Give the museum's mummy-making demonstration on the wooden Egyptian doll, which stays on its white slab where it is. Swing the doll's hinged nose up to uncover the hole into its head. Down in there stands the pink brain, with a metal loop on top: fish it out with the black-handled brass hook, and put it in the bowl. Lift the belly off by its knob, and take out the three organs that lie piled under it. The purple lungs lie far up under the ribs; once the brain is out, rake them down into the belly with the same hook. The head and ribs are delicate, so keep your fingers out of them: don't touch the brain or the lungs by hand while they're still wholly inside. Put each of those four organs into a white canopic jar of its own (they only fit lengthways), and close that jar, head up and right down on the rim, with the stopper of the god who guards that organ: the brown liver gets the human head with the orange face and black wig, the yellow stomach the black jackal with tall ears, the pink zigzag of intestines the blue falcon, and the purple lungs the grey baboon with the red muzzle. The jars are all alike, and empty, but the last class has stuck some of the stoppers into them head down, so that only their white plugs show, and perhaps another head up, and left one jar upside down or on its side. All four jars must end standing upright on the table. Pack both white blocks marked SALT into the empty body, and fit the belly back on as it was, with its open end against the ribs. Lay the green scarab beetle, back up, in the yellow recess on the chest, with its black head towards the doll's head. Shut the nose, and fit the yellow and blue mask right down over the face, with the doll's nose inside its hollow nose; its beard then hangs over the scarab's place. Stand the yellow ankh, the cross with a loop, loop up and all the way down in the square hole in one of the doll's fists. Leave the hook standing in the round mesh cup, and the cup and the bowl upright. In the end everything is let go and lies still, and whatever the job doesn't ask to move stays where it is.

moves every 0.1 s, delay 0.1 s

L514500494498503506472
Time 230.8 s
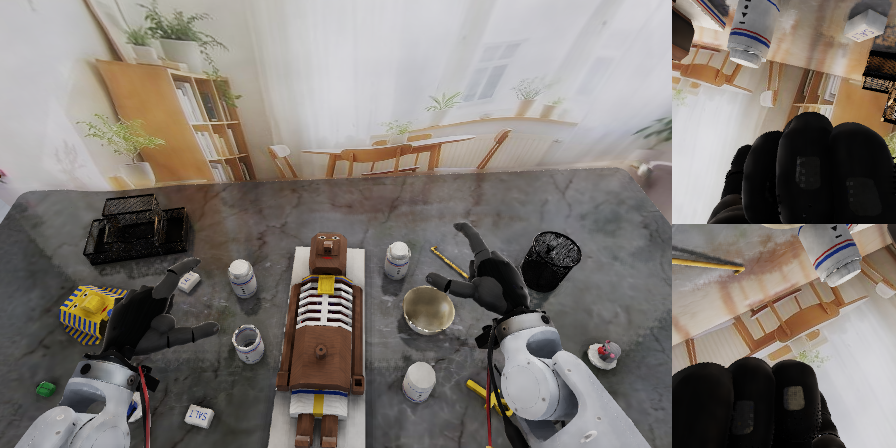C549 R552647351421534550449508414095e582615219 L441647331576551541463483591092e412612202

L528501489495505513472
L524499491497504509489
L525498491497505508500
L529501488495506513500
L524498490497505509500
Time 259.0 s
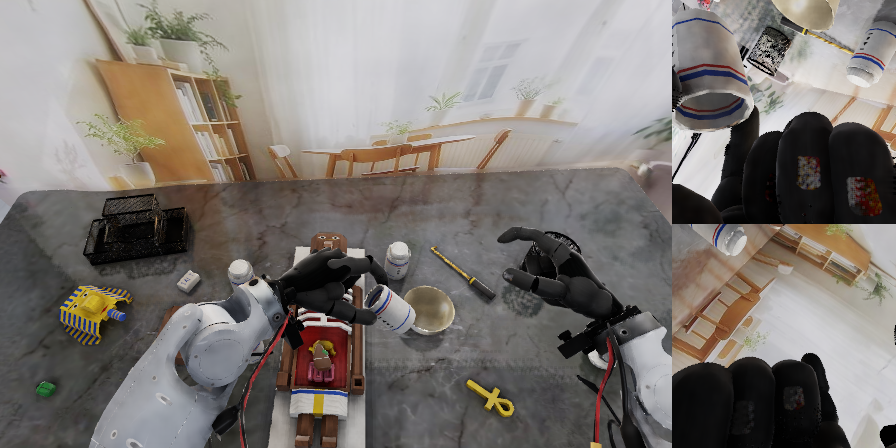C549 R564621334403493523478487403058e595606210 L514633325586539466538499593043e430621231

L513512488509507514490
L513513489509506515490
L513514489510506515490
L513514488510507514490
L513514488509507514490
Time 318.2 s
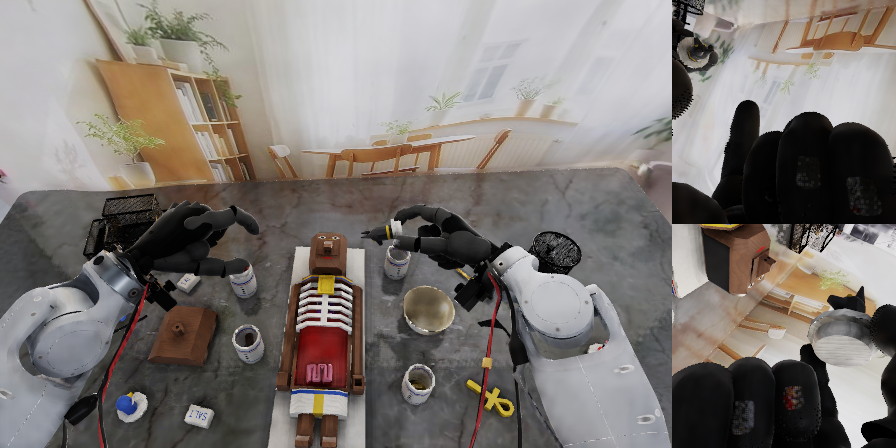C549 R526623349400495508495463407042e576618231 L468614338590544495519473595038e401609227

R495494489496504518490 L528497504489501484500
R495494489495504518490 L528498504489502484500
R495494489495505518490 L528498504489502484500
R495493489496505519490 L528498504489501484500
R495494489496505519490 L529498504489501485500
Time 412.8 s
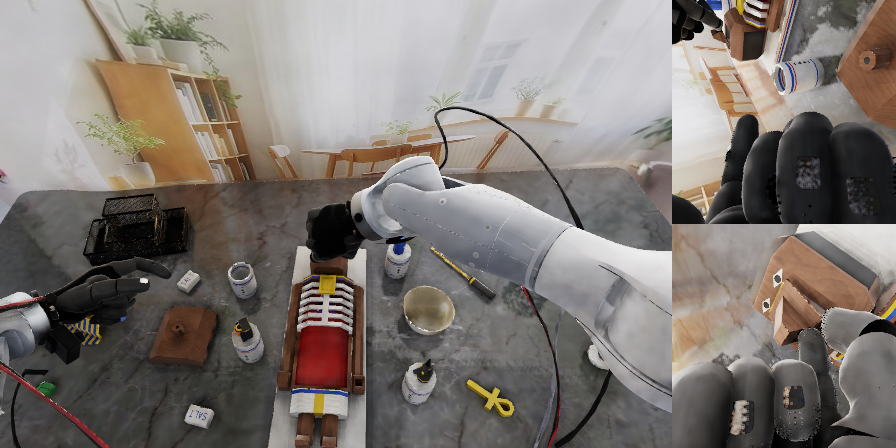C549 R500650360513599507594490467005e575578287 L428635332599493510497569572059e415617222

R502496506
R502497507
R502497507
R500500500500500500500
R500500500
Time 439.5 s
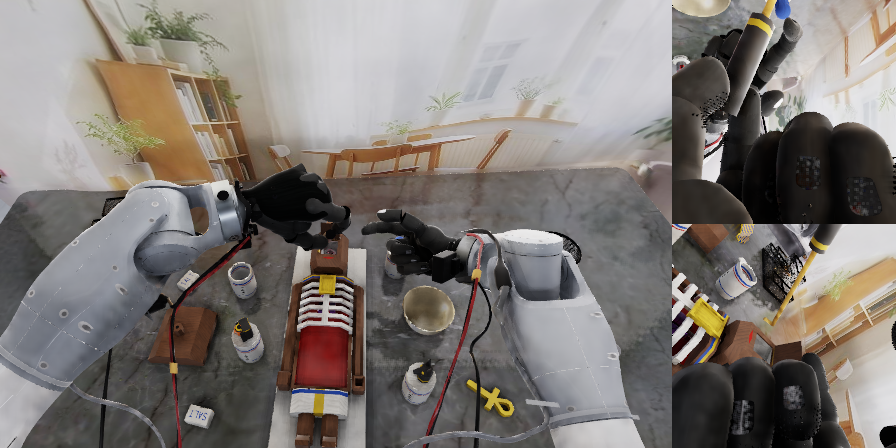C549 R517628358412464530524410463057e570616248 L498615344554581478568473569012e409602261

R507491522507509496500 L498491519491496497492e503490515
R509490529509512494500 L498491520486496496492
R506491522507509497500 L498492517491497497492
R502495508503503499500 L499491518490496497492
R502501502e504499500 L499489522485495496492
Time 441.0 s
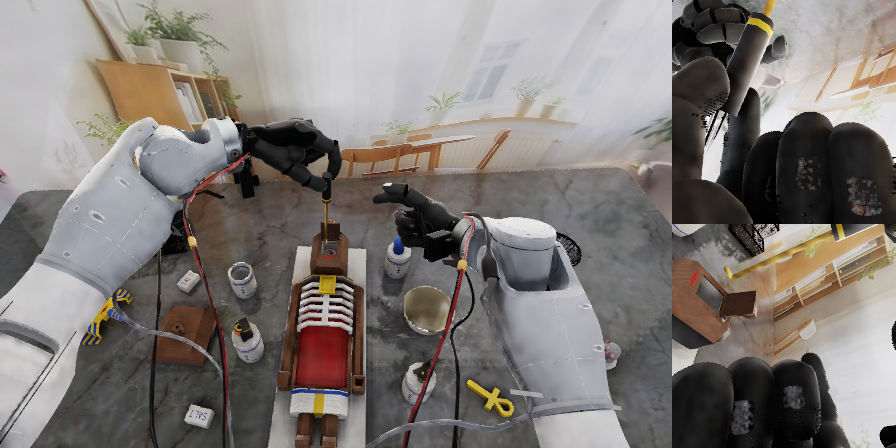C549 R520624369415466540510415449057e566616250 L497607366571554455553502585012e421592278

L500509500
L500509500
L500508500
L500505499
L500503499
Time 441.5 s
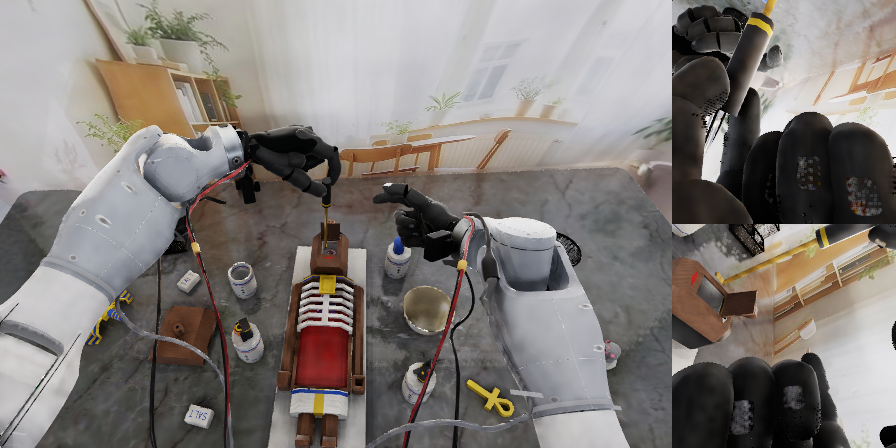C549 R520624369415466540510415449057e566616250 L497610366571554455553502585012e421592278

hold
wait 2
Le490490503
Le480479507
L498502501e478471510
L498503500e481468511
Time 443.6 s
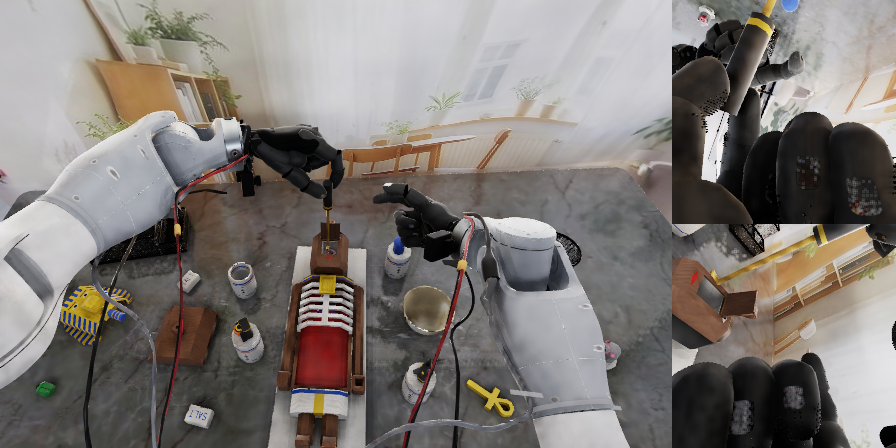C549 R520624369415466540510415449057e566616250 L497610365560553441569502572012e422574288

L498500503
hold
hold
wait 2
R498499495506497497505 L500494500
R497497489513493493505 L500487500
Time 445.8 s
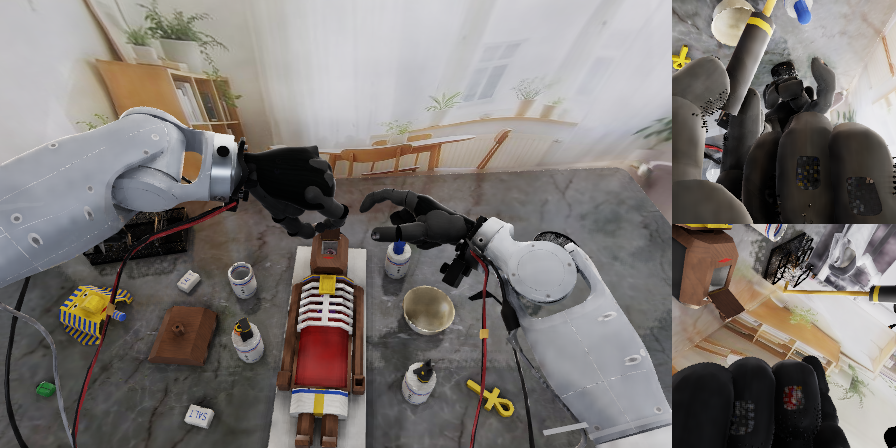C549 R516619350402504482516473405061e583612245 L495607339526593475588488546012e396570275

R497497487515491491500 L501502475515513502492e488493491
R497496488516492491500 L500503476514513502492
R497496488516492491500 L499503476513513502492
R497496488515491491500 L500504476513514502492
R497496488515491491500 L500504476513514502492
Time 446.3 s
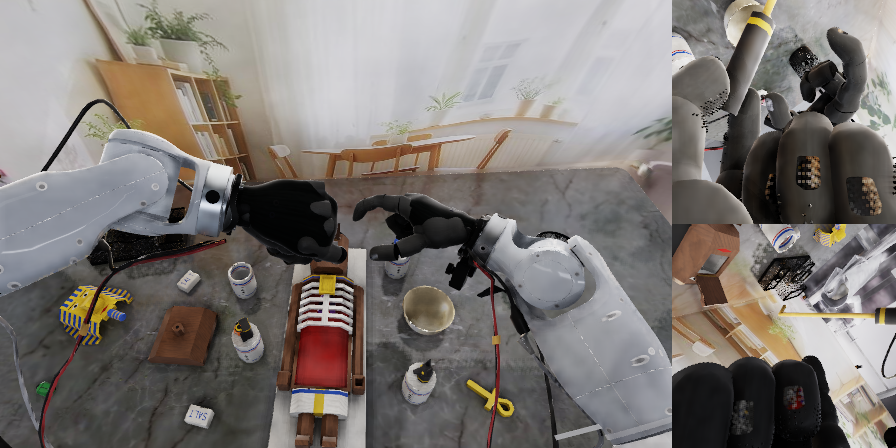C549 R514617342409529471530498405061e587610244 L494608327517598498597483518012e391568270

R497495488516492491500 L500504477512515502492
R497495488516492491500 L500504477511515502492
R496495487515491491500 L500503478511515502492e495490498
R496496487515491491500 L500502479511516501492e495489498
R497495488516492491500 L499503479511516502492
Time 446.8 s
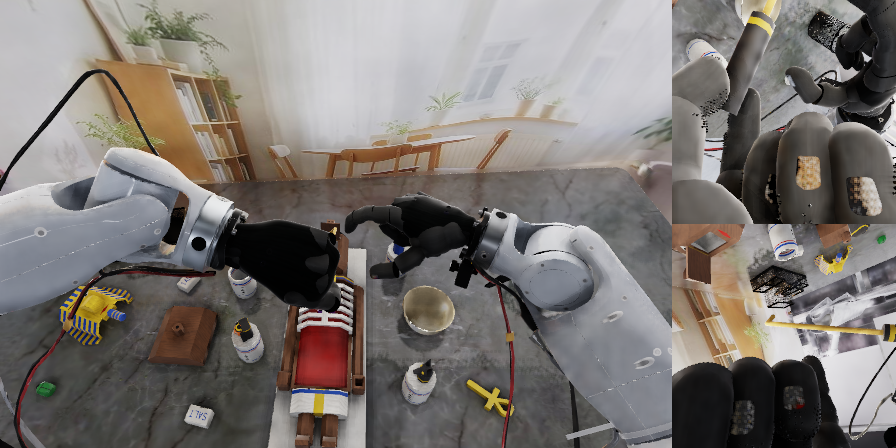C549 R513616337419549469544516412061e590608244 L494610317515598514599486492012e388567268

R497495487515492491500 L499503479511516502492
R497495487515491492500 L500502479510517502492
R497495488515491492500e513490502 L500502480510517502492
R497495488515492491500e517487502 L500502480510516502492
R497496487516491490500 L500502479509517503492
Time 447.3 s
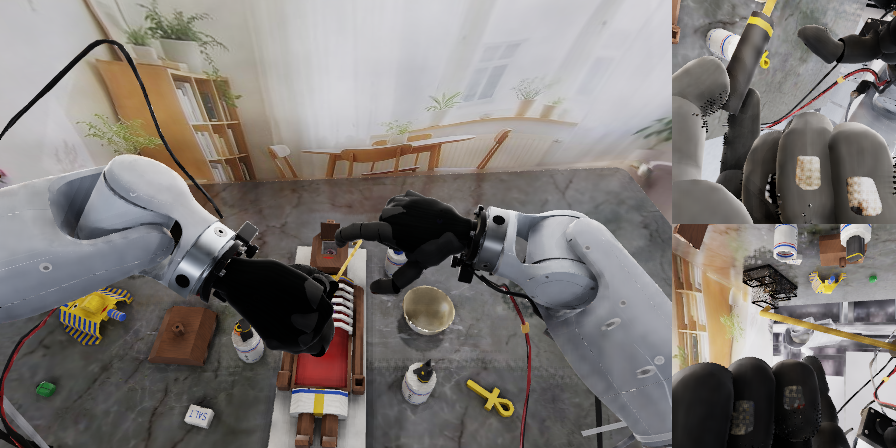C549 R511614330434571475561532428061e594606244 L493612306518594530591495459012e387563268

R495495485515491491500 L500501488505510502492
R495495486514492492500e515487501 L501500496501503500492
R494497486509495495500e518484500
R494500488504497497500
R493501490502499498500
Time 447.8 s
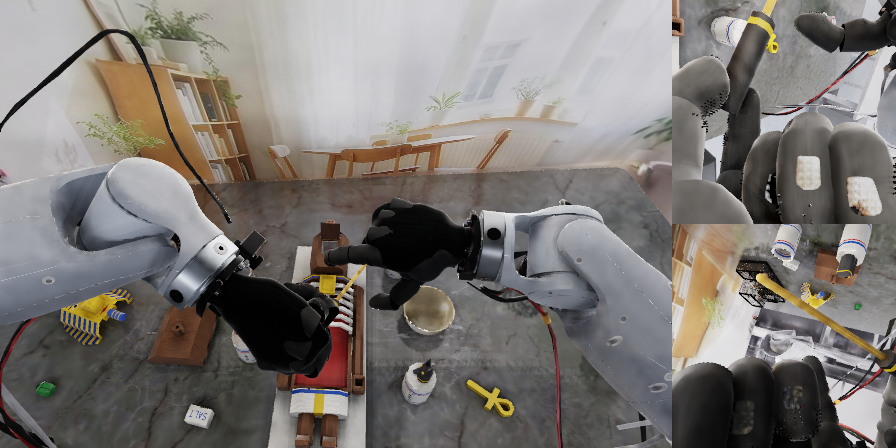C549 R509612324445582484573537443061e600601244 L493612303520592533586500448012e387562269

R494501492
R495502493501499499500e510489501
R496502494e512487503
R497502494502499498500
R496501493
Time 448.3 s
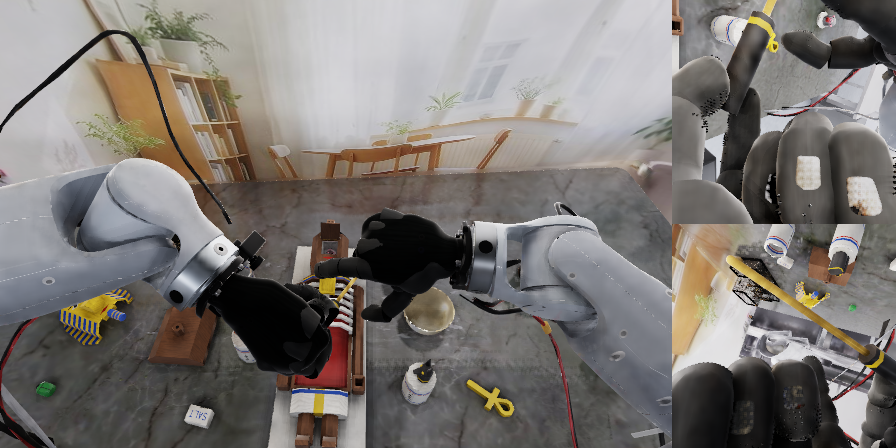C549 R506612320447583486574538445061e603597244 L493612302520592533586500448012e387562269

R497500496
Re504495502
Re504495503
hold
hold
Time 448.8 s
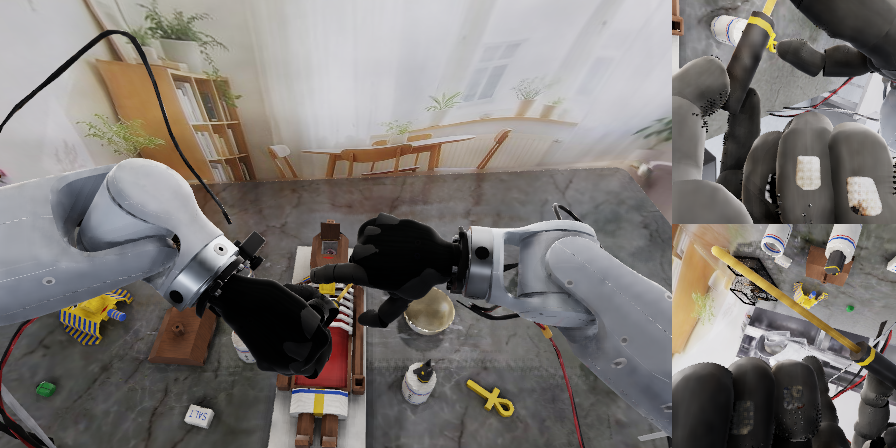C549 R505612318448584486575538445061e604596244 L493612302520592533586500448012e387562269

hold
R496500495500499499467
R492501490500499499467
R492502489499500499487
R493503490499500499495
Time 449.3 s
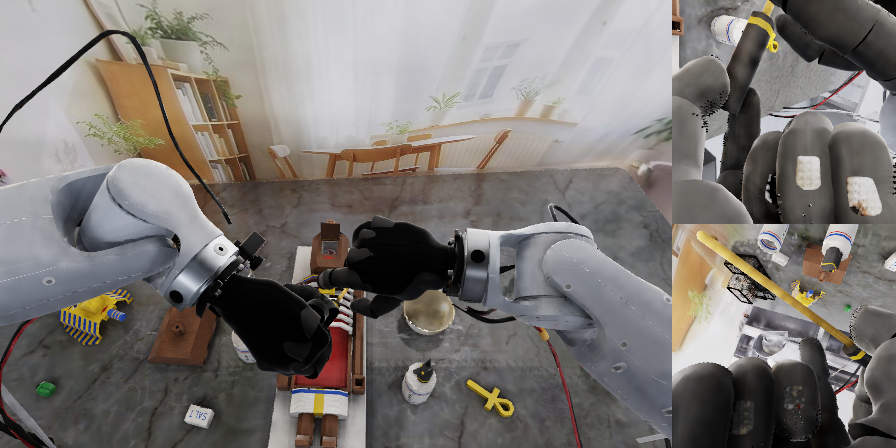C549 R503612317448584486575537446028e604596244 L493612302520592533586500448012e387562269

R494502492500500499493
R495502493e503497500
R496502495e503497501
R497502495
R496501495
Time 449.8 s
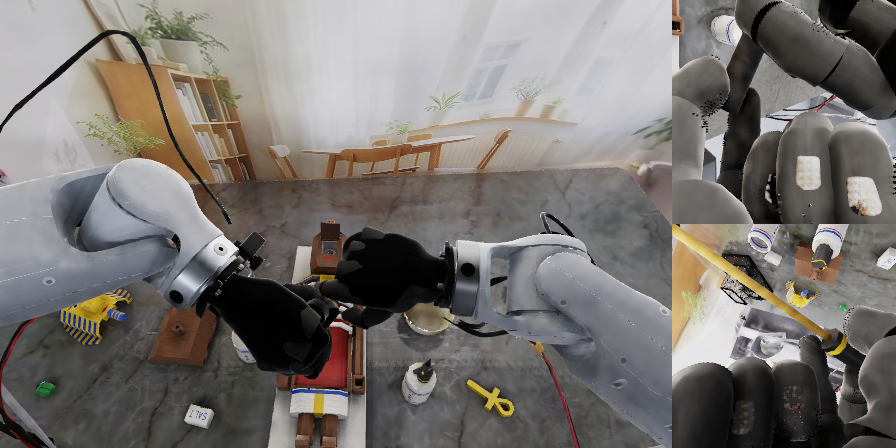C549 R500613313449585486576536446023e605596243 L493612302520592533586500448012e387562269

R497501495
R499502498
hold
hold
hold
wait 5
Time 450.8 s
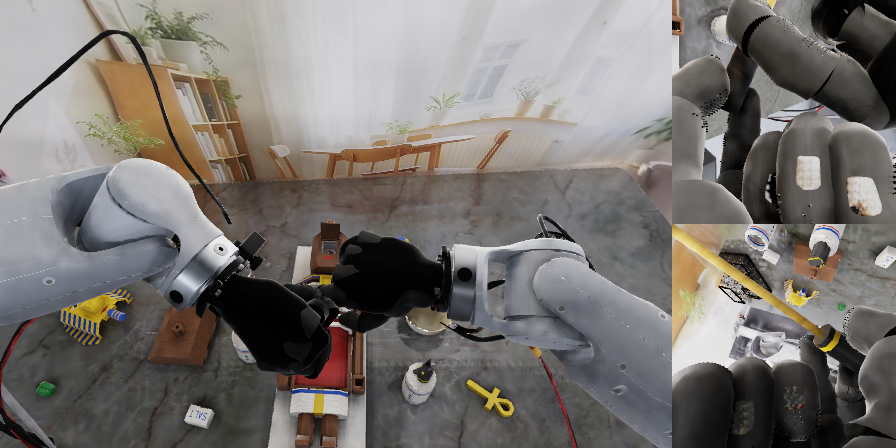C549 R499613312449585486576536446023e605596242 L493612302520592533586500448012e387562269

hold
R500500499500499500478
R500500499500499500478
R500500500500500500491
R500500501500500500491
R500500501500500500491
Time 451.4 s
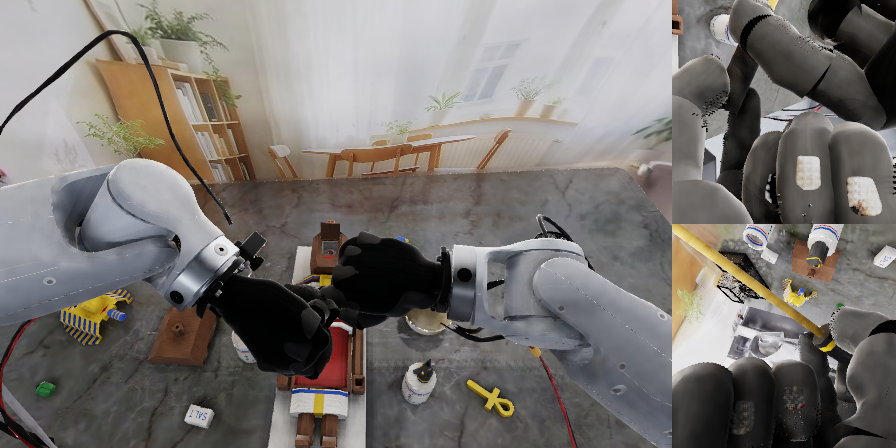C549 R499613311449585485576536446013e605596243 L493612302521592533585500448012e387562269

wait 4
L500500500500500500521
L500500500500500500521
L500500500500500500514
hold
hold
hold
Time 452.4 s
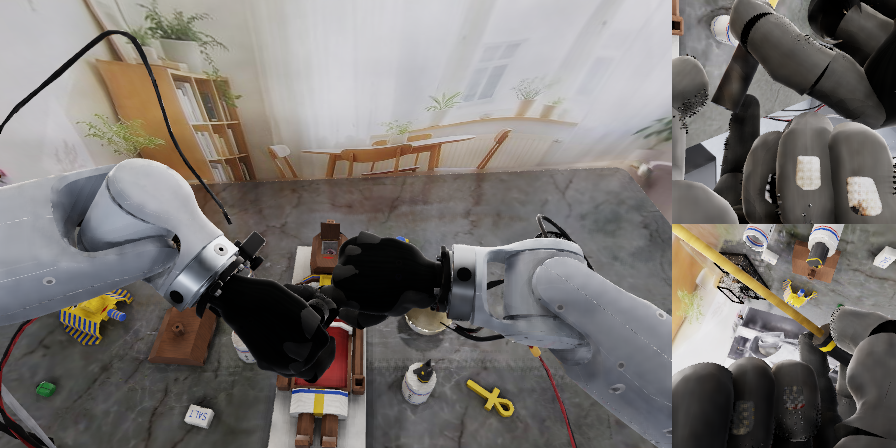C549 R499613311449585485576536446013e605596242 L493612302520592533586500448027e387562269

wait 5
R500493506498505506491
R500487512497510512491
R500489515496512515491
R499493515495511516491
R500498518495512515491
R500501520496512515491
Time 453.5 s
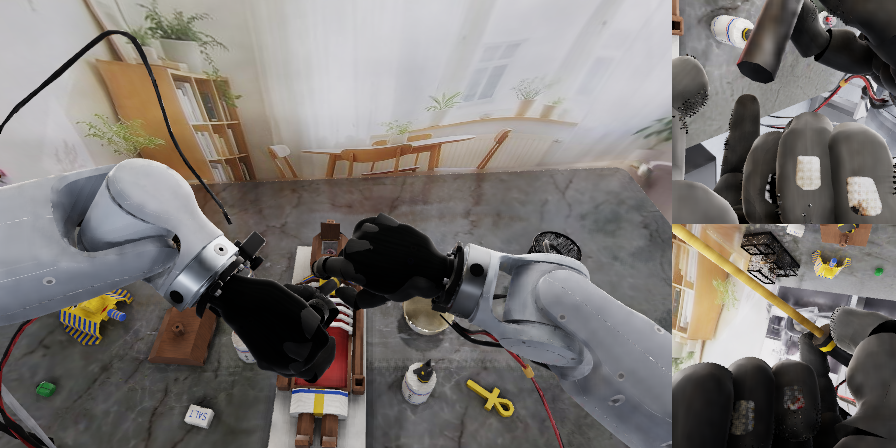C549 R499608318430571492557547433012e603599238 L493612302520592533586500448027e387562269

R500502521496512515491
R500503522495512515491
R500503521495512515491
R500503521495512516491
R500502521495512516491 L496492492
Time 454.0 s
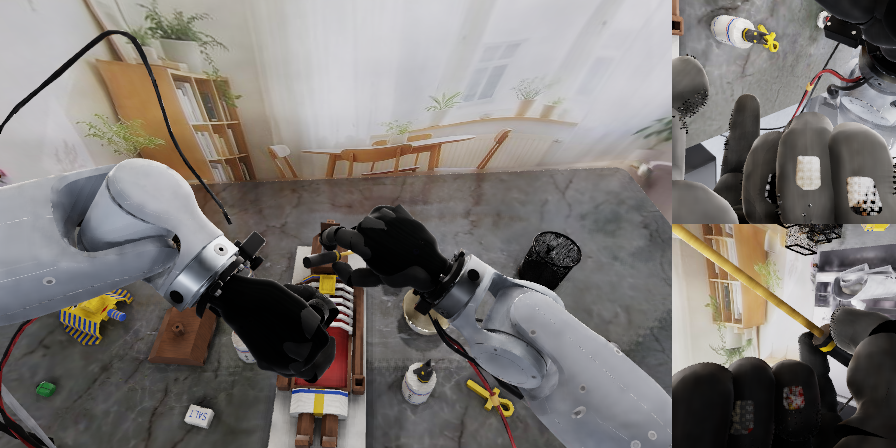C549 R499608329413550504527554420012e595607234 L493612302520592533586500448027e387561268

R500502522495512515491 L491484484
R499502522496512515491 L490483486499499497532
R499502522496512516491 L491487492498498495532
R499502521495512516491 L494495501495497490514
R499503521495512515491 L497501508492496486500
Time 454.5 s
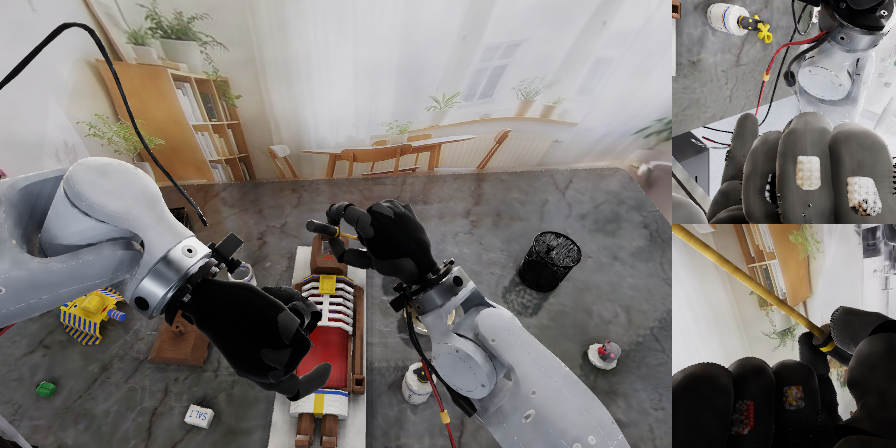C549 R499608340406526521495551414012e583615232 L490606298525592531586493450057e383560263

R499502521496512515491 L496507514490493486500
R500502522496512516491 L495508515490492486500
R500502522495512516491 L495508515490492485500
R499501523495512515491 L496508515490492485500
R499500522496512515491 L496509515489492486500
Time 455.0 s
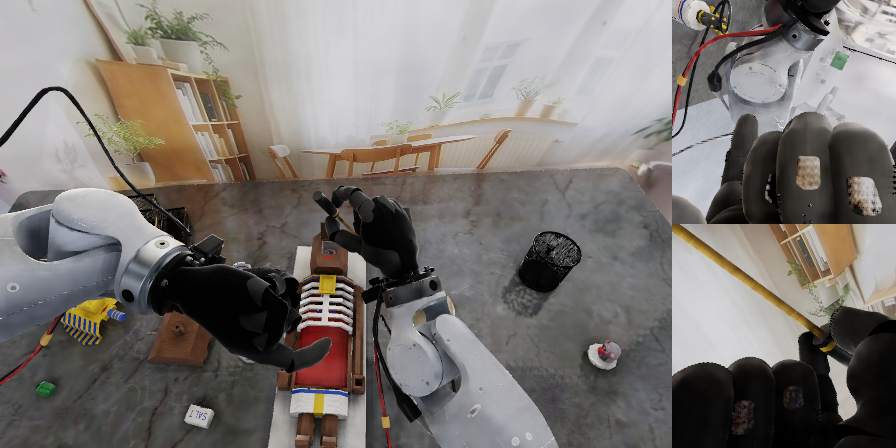C549 R499608351408503540464539415012e567620232 L488608304546586521585463463058e382565259

R499500522496512515491 L497508514489492486500
R499502522496512516491 L497508514489492486500
R499503522496512516491 L497508514489492487500
R499509520496512515491 L498508514489492487500
R499512518496512515491 L498507514489492487500
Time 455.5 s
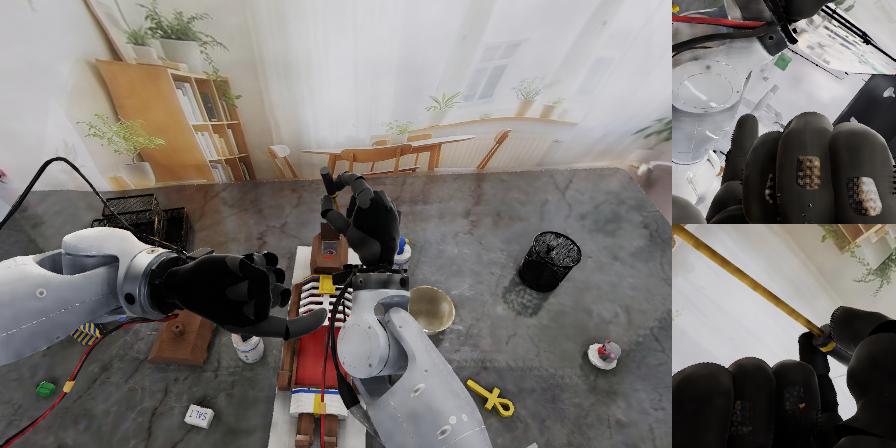C549 R499609362421482559439520423012e549621236 L487610312565575513576437485058e383572259

R498518514496510513491 L498508513489491487500
R498520511496508511491 L497508513488491488500
R499525507497505506491 L498508512488492488500
R499527504499502503491 L498507513488492488500
R500519501 L499505507493495493500
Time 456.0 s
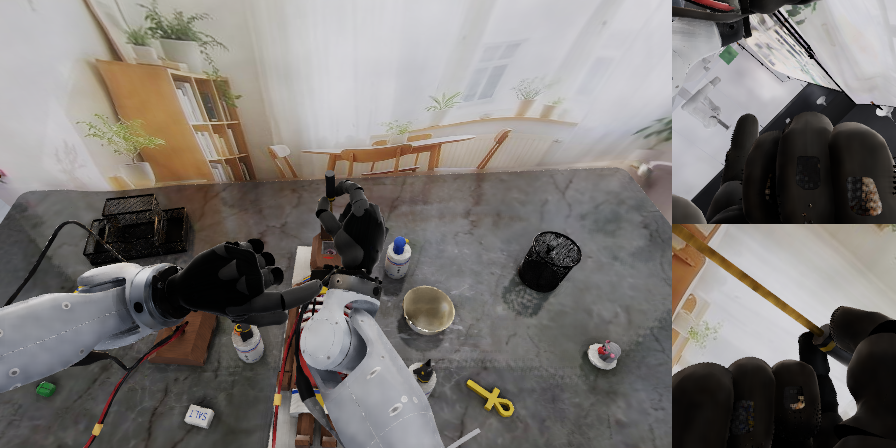C549 R498617367433473570427505432012e537618240 L486613318578562510562422507058e386579259

R500508501 L499505507492495493500
Re506500504 L498503511489492490500
Re507501504 L498507511487492489500
L499507511487492489500
L500505506492495494500
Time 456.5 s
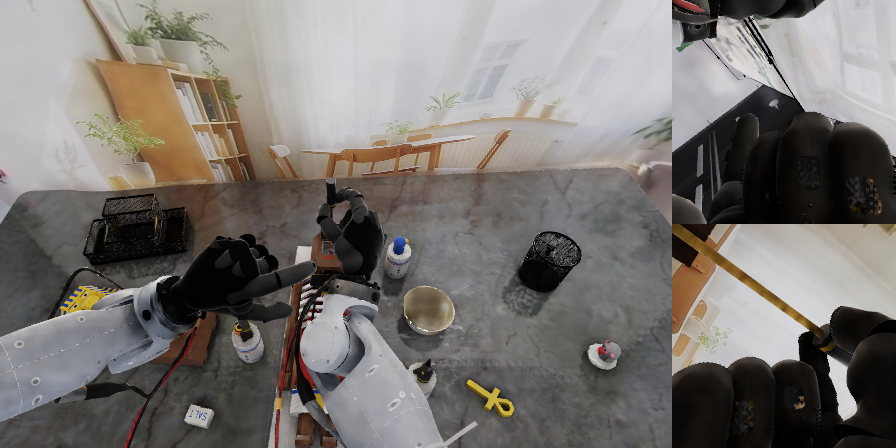C549 R498621368434472570427504432012e538618243 L485615324587548510543416532058e390586258

L500504505493496495500
L499502508492495493500
L499504507491495493500e505513493
L499503504495497496500e503510493
L499502504495497496500
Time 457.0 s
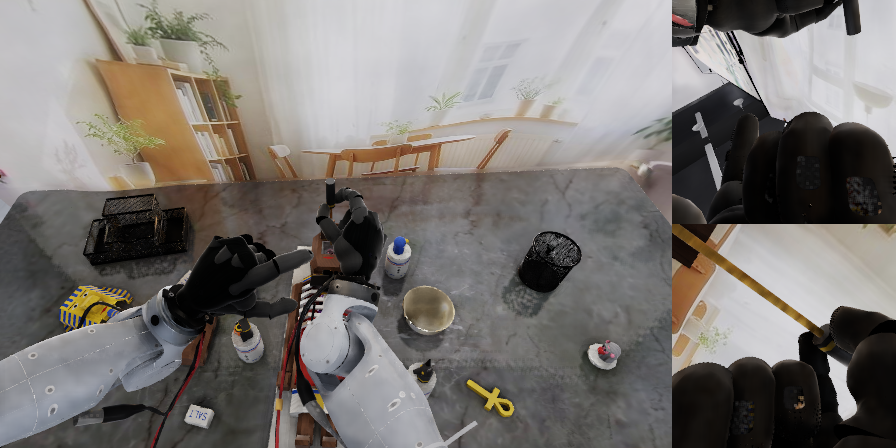C549 R498621368434472570427504432012e538618243 L485617327591540511531417546058e392590256

L499502506493497495500
Re506500503 L500504506492496495500
Re506500503 L500503506494496496500
L500502502497498497500
hold
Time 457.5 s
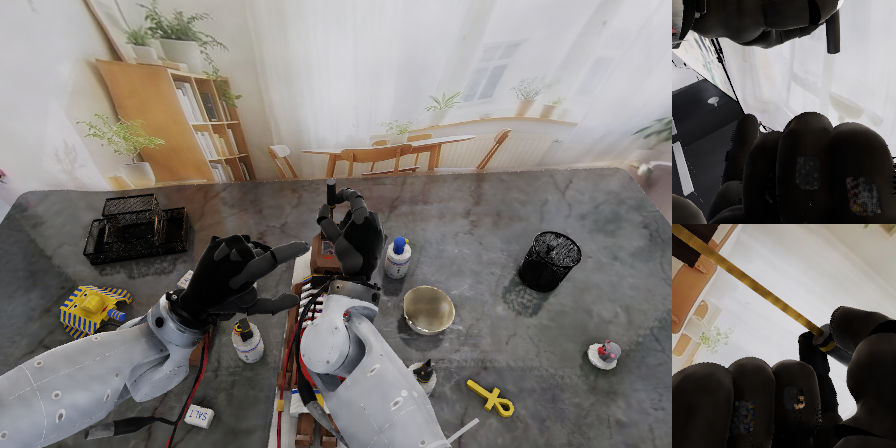C549 R498622368434472570426504432012e540618244 L484618330593534512522420556058e393593254

hold
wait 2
L499501505494497496500
L499503510487494492500
L501505510485494490500
L501504509485495490500
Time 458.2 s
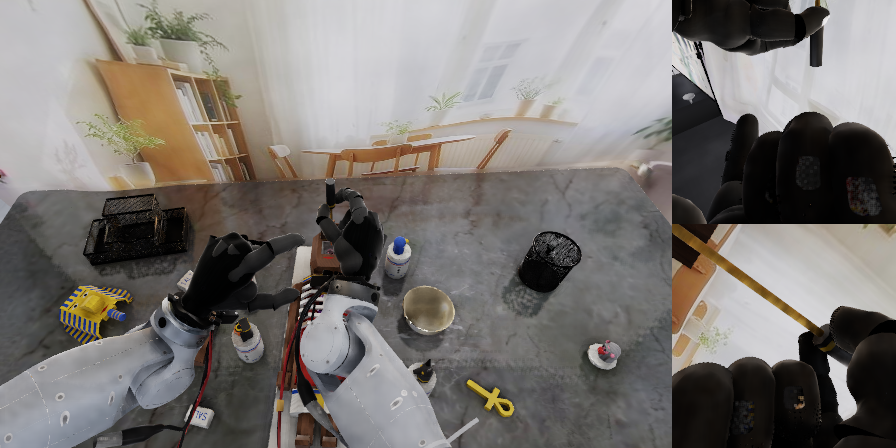C549 R498621368434472570426504432012e540618244 L483618333595529514513425565058e394595253

L500504510485495490500
L500503510485495490500
L501503509485495490500
L501503509485495490500
L501503510485495490500
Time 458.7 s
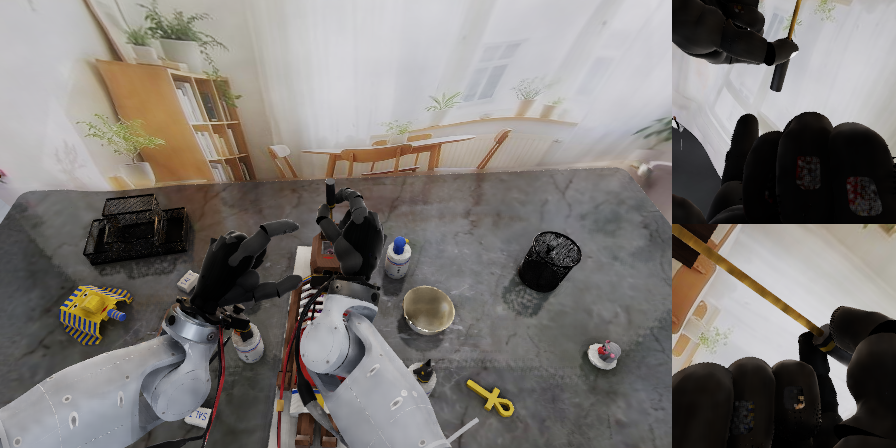C549 R498621368434472570426504432012e540618244 L482621339597515518493445583058e396598251

L501503510485496490500
L501502510485497490500
L501502510485497490500
L501502510484497490500
Re505500502 L501502509484497490500
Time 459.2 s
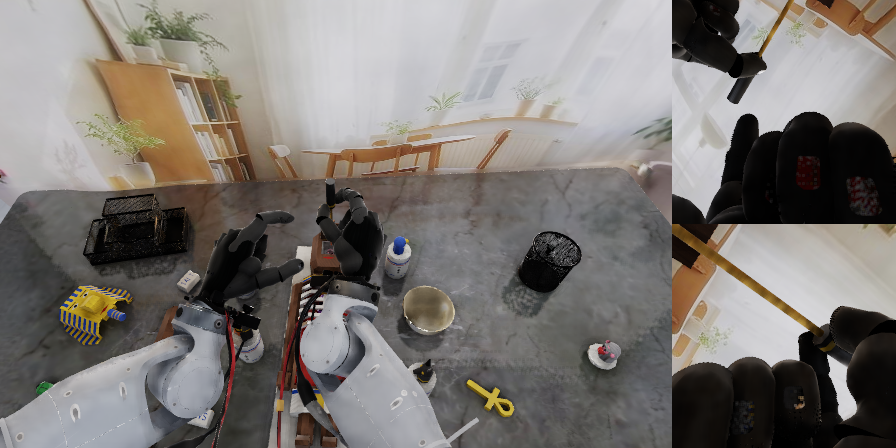C549 R498621368434472570426504432012e540618244 L482623345597502524477477595058e397600249

Re505500503 L501501509485497490500
L501501510485498490500
L501501510485498490500
L500501511485498490500
L501501510485499489500
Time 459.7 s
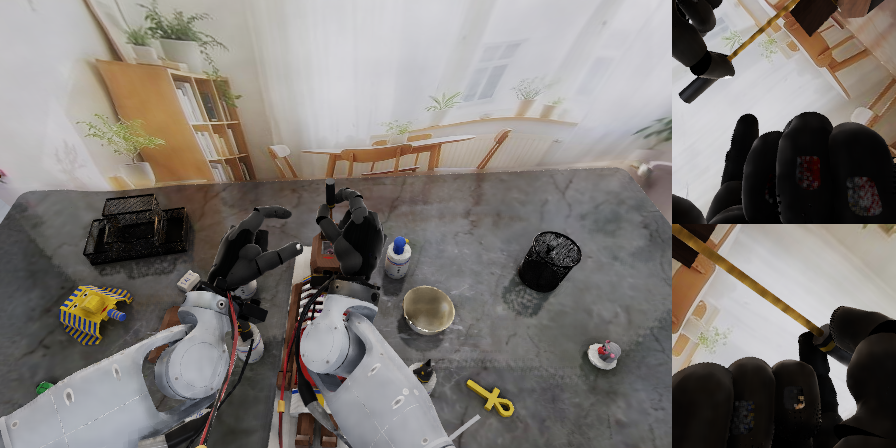C549 R498621368434472570427504432012e541618244 L481625351595492530471510595058e398601249

L500500511486499489500
L500500511486499489500
L500501511485499489500
L500500511486500489500
L500499512486500488500
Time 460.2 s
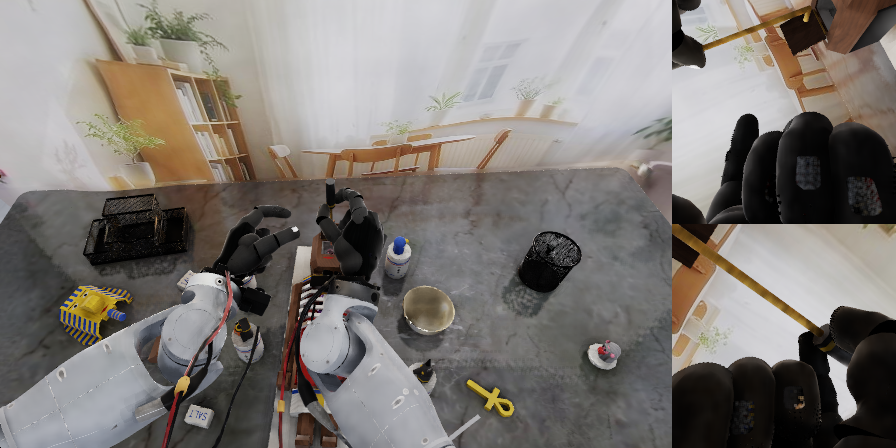C549 R498621368434472570427504432012e541618244 L481628356592483536473539588058e399602250

L499500513486499488500
L498500513487499488500
L498500513487500488500
L498501513487500488500
L497501513487500488500
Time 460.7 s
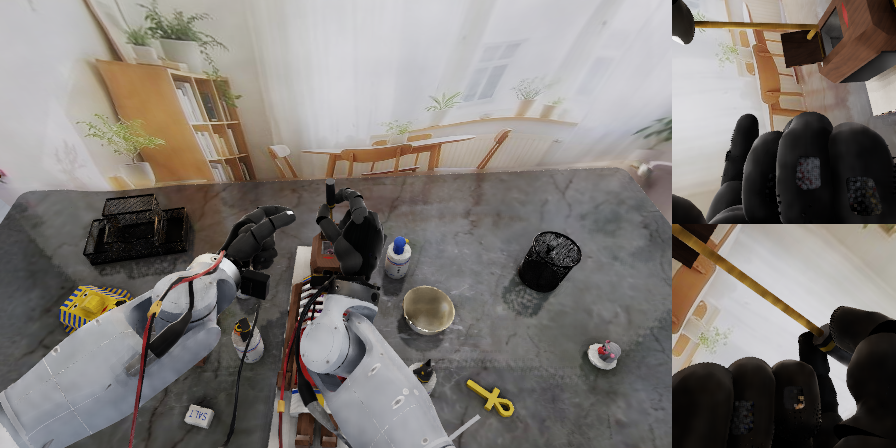C549 R498621368434472570426504432012e541618244 L480629362586472543486568572058e402603252

L498501513487501487500
L497500514488500487500
L497501514488500487500
L498501512489500487500
L497501511491500489500
